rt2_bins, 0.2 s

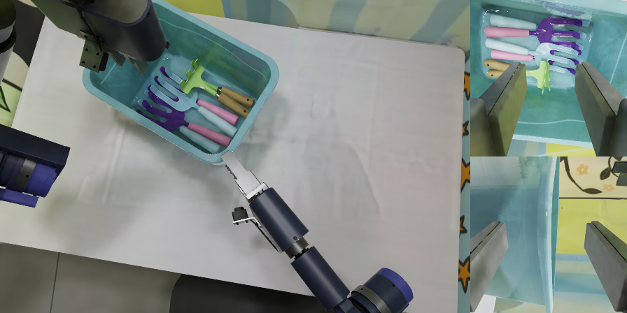R 423 94 180, 77 63 -9, 7 6 100, 50. L 553 248 290, 0 1 -100, 35 94 1, 30. Camera 304 56 780, 21 5 -98, 5 -100 -4

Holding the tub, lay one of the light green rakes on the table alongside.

0 127 129 127 128 128 128 112 128 128 128 128 128 128 170
